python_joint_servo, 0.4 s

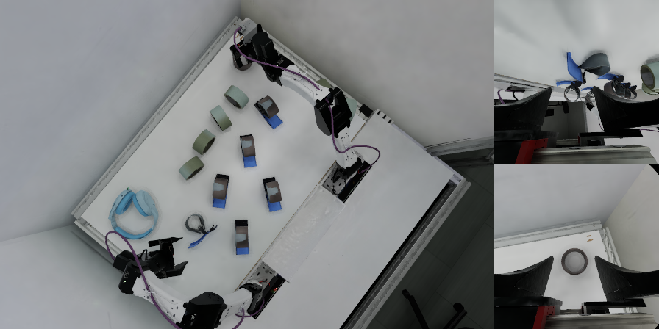R joints -12 133 106 0 0 1, 637 -425 128, 88 -17 -45, -19 -98 0, 91. L joints 16 120 99 -81 11 -33, 325 348 107, -14 -25 -96, 78 -62 5, 89. Camera 292 -6 1184, 4 -6 -100, -78 -62 1
right.servo_j([-0.212, 2.322, 1.852, 0.008, 0.000, 0.013])
right.gripper.move(0.091)
left.servo_j([0.285, 2.087, 1.731, -1.422, 0.198, -0.582])
left.gripper.move(0.089)

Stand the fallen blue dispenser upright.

right.servo_j([-0.114, 2.160, 1.865, -0.256, 0.106, 0.113])
right.gripper.move(0.092)
left.servo_j([0.188, 2.150, 1.808, -1.455, 0.147, -0.437])
left.gripper.move(0.090)
